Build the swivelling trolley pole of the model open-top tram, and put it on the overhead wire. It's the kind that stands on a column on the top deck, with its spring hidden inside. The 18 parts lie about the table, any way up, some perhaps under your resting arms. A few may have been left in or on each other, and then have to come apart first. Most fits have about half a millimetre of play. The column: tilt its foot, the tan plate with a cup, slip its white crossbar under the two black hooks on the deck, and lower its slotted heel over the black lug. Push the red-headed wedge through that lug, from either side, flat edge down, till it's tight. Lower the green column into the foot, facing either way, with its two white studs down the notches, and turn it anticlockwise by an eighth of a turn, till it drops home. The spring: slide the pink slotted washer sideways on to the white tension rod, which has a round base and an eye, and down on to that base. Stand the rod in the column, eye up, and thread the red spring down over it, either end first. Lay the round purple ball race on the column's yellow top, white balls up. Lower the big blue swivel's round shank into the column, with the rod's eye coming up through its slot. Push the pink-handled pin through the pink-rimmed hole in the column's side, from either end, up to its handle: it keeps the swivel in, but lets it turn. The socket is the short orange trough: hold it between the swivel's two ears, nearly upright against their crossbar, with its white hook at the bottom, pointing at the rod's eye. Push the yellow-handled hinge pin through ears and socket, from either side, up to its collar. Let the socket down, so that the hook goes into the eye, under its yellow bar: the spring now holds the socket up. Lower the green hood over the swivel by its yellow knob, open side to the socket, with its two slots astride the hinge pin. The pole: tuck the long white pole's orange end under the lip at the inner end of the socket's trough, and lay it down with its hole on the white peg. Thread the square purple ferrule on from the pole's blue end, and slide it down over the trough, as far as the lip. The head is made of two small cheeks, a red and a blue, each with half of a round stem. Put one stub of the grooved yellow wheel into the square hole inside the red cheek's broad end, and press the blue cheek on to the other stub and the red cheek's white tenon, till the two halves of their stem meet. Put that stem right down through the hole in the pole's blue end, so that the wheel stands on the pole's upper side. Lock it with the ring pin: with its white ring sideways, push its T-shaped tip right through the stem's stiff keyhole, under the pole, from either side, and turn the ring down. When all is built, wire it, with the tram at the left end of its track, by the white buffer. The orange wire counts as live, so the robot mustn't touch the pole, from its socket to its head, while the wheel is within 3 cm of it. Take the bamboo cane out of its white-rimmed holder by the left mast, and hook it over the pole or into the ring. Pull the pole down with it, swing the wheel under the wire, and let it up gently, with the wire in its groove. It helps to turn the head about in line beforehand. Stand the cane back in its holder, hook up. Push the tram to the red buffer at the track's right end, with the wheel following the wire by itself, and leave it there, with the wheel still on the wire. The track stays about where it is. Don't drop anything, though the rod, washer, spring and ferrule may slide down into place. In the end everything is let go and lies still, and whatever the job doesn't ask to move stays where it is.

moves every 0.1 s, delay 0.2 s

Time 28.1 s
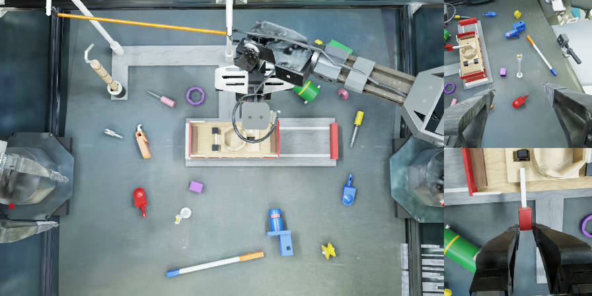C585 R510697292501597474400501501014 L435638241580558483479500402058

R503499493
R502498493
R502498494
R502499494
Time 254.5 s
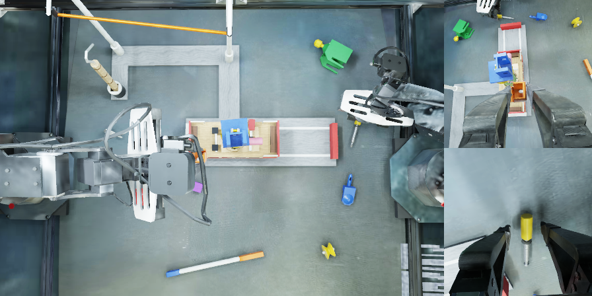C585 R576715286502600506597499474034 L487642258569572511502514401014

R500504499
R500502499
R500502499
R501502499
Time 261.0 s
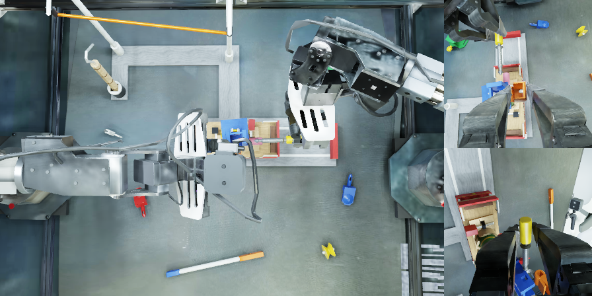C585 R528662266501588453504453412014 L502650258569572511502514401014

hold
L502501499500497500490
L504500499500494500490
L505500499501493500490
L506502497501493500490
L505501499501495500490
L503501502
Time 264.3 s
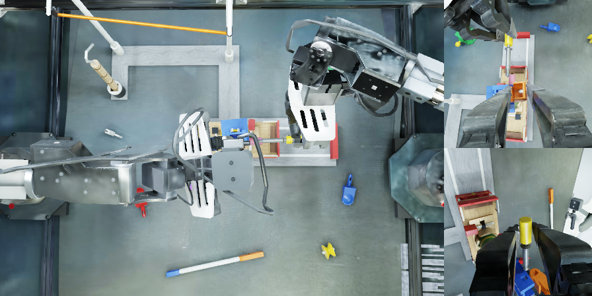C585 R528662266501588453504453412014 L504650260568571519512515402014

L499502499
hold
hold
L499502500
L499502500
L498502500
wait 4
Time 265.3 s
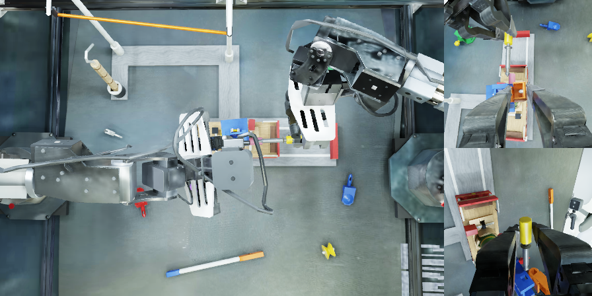C585 R528662266501588453504453412014 L504651260567572518511515402014

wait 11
L500500499500501500490
L499499500499501499490
L499499499
L498498500498501499490
L498499502
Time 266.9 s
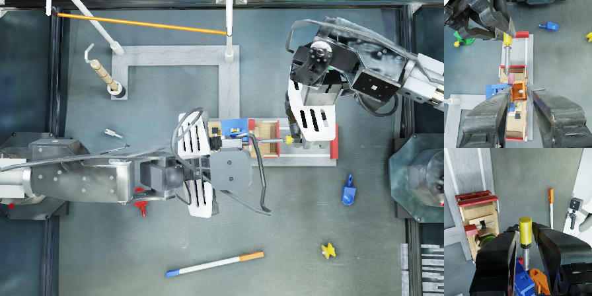C585 R528662266501588453504453412014 L504651260568571518511514402014

L499499503
L500500504
L500500504
L500500505
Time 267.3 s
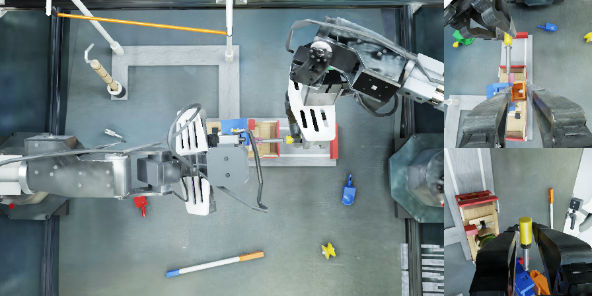C585 R528662266501588453504453412013 L503650261569571516510513401014

L500500504
L500500504
L500500504
L500500504
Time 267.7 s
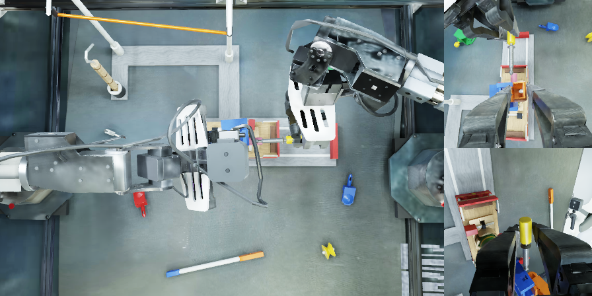C585 R528662266501588453504453412013 L503650262568571516510513401014

L500500505
L500499503
hold
hold
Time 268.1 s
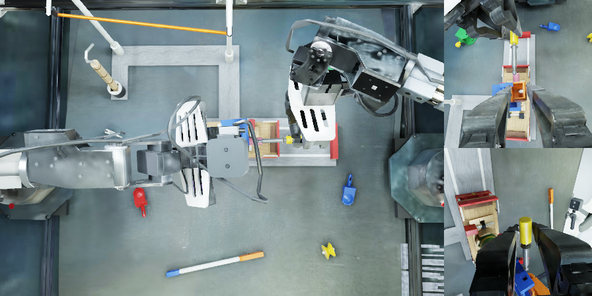C585 R528662266501588453504453412013 L503650263568571516510513401014

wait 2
L500501501
L500501503
L500500505
L500500505
L500500502
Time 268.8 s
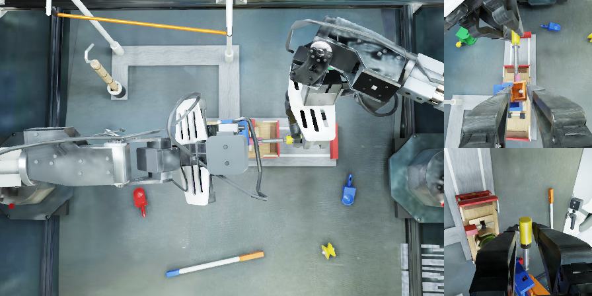C585 R528662266501588453504453412014 L503650264569571516510513401014

hold
hold
hold
hold
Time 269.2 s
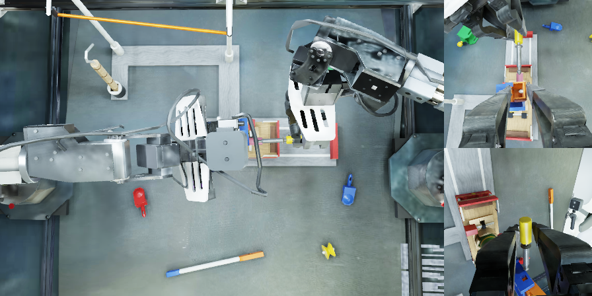C585 R528662266501588453504453412014 L503650265568571516510513401014

R500500502501499499490
R500500504501497499490
R499500506502496498490
R498501508502496498490
R496503505501497498490
R494503502
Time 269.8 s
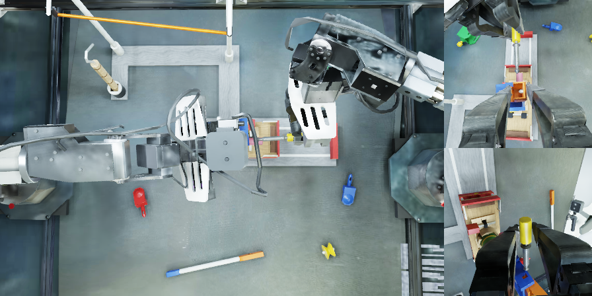C585 R528661268503589455506455411014 L503650265568571516510513401014

R493503500
R492504499
R494504498
R496503498
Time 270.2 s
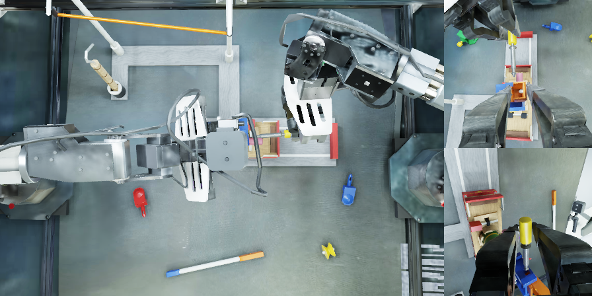C585 R526661269504589456507455411014 L503650265568571516510513401014

R498503498
R498503498
R498504498
R498504498
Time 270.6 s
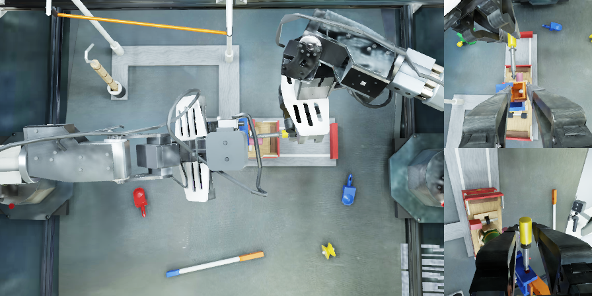C585 R526661269504589456507455411014 L503650265568571516510513401014

R499502499
hold
hold
hold
hold
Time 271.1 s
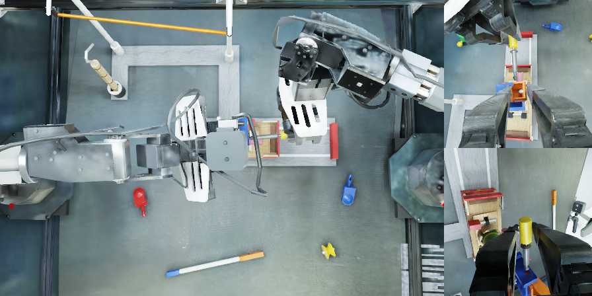C585 R525661269505589455507455411014 L503650265568571516510513401014

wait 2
R498501500
R497501499501499501490
R495501499
R495500500
R495500500501499502490
R495500501
R496500500
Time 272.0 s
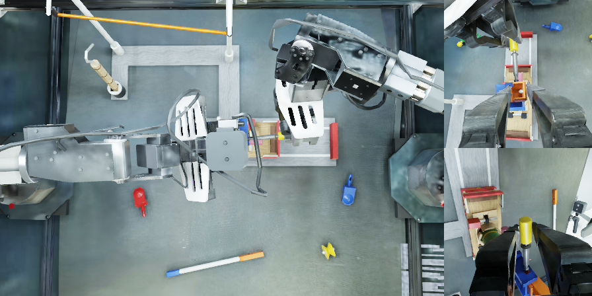C585 R524662268505590456508456411014 L503650265568571516510513401014

R498500500
hold
hold
R498500500
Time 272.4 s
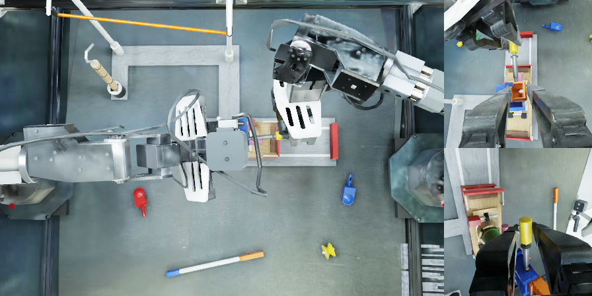C585 R523662268504590456509456411014 L503650265568571516510513401014

R495500500
R494500500
R494501500
R495500500
R495501500
R496500500
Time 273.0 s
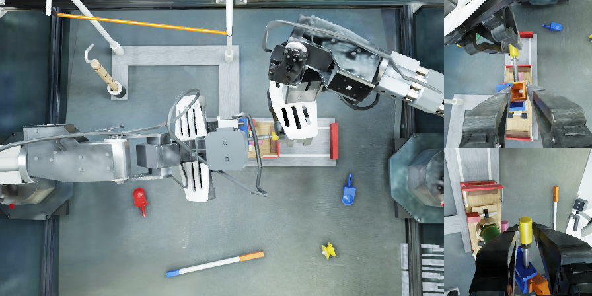C585 R521662268504590457510456410014 L503650265568571516510513401014

R497501500
hold
hold
hold
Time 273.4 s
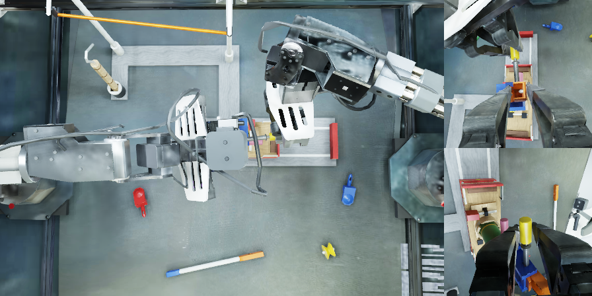C585 R520662268504590457510456410014 L503650265568571516510513401014

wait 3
R498500501 L500501500
R496500500 L500502500
R495500500
R494500500
R494500500 L500502500
R493500500
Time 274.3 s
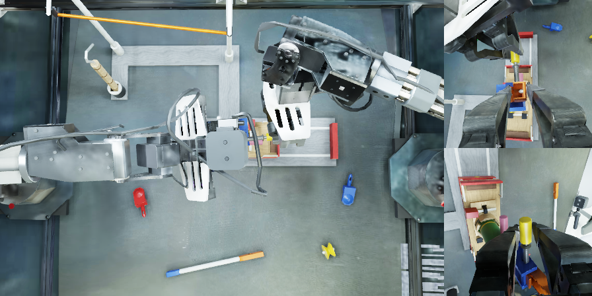C585 R519662268504590456509456411014 L503650265569571516510513401014

R493500499
R494499499
R494500500
R494500500
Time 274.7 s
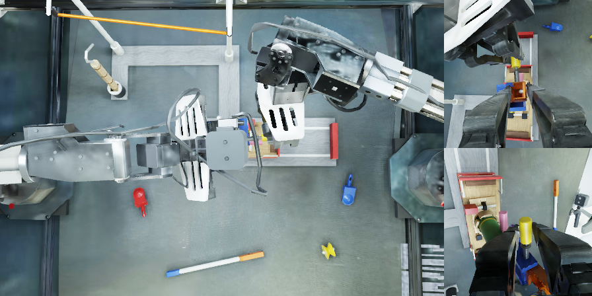C585 R516662268504590457509456410014 L503650265569571516510513401014

R496499500
hold
hold
hold
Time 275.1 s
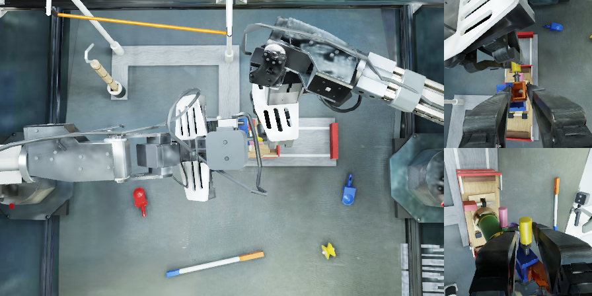C585 R515662268504590457509456410014 L503650265569571516510513401014

hold
R498500500 L500501500
R497499500 L500503499
R495499499 L500502500
R495499499 L500503500
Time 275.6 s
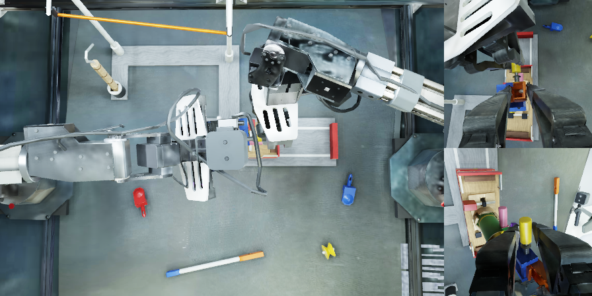C585 R514662268504590457509456410014 L503650265569571516510513401014

R494499500 L499502500
R495499499
R495499500
R494499500
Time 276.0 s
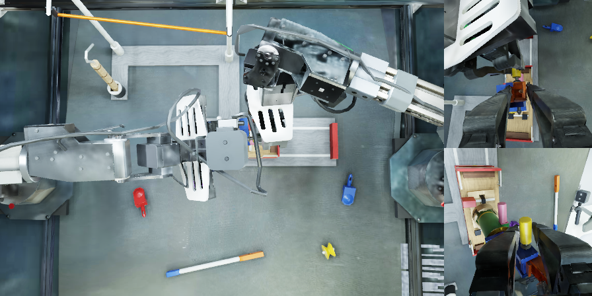C585 R513662267504590457509456410014 L503650265569571516510513401014

R496499500
R497498499
R497498499 L500502500
R497499499 L500502500
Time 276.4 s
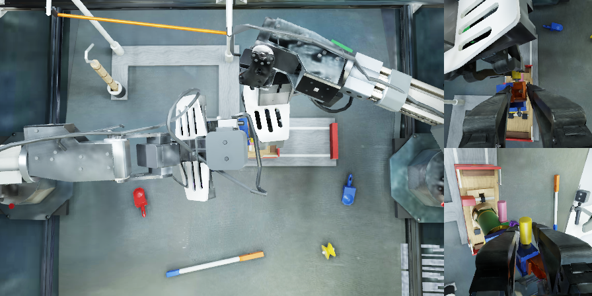C585 R512662267505590456509456411014 L503650265569571516510513401014

R497499499 L500502500
R497499499 L500502500
R497499499 L500502500
R497498499 L500502500
R499500499 L500502500
R501501499500500500490 L500502499
R500500499500500500514 L500502500
R500501499500500500512 L501502499
R500500499500500501509 L500502500
hold
R502500499
